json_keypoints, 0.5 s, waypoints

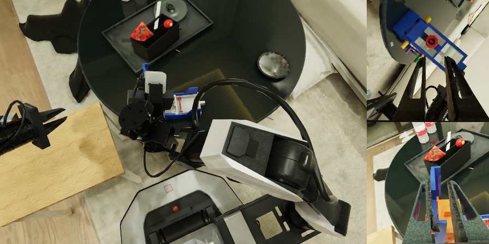R 467 -65 246, 96 -22 -17, -26 -93 -27, 17. L 475 171 207, 37 -74 -56, 60 -26 75, 21. Camera 157 -33 742, 31 -13 -94, -39 -92 0
{"right": {"points": [351.6, -39.0, 266.3, 471.7, -48.3, 251.1, 462.2, -82.4, 241.3]}, "left": {"points": [430.1, 260.3, 274.1, 487.2, 166.0, 222.5, 462.7, 176.7, 191.8]}}

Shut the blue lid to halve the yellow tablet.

{"right": {"points": [338.7, -85.4, 250.0, 457.3, -109.0, 238.6, 443.9, -137.8, 219.5]}, "left": {"points": [430.1, 260.5, 274.1, 487.1, 166.4, 222.2, 463.0, 176.9, 192.0]}}
